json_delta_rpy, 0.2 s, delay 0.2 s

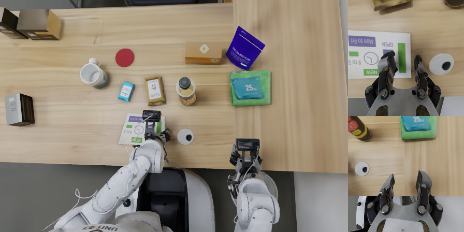R 311 -370 111, 71 -1 -71, -1 -100 1, 60. L 376 -44 22, 47 -1 -88, -3 -100 0, 46. Camera 305 -200 936, 14 10 -98, 1 -99 -10

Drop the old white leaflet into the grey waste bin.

{"right": {"position": {"x": 1.8, "y": 11.0, "z": -2.4}, "rotation": {"roll": 0.3, "pitch": 0.6, "yaw": 0.0}, "grip": 0.49}, "left": {"position": {"x": 0.9, "y": 8.2, "z": 10.5}, "rotation": {"roll": -0.1, "pitch": 0.0, "yaw": 0.0}, "grip": 0.42}}
